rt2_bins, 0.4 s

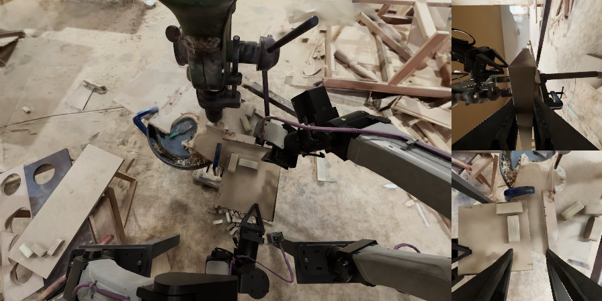R 291 -133 104, 14 45 -88, 94 -33 -2, 48. L 135 -96 25, 97 -25 -4, -4 2 -100, 18. Camera 107 -3 612, 35 -1 -94, -1 -100 1

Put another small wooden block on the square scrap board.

0 159 94 125 142 123 99 116 128 128 128 128 128 128 255
